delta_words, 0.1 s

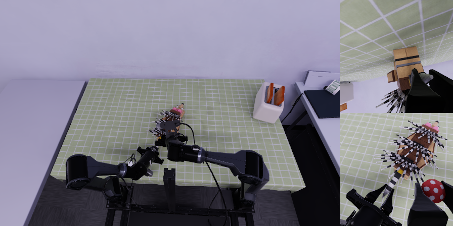R -19 802 417, -11 76 64, 99 0 16, 31. L -104 934 411, 23 63 74, -88 -19 44, 18. Camera 1016, -2 82 57, 100 2 0

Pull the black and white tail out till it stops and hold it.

R right 0 close 31 L left 5 near 9 tipnear 1 close 18
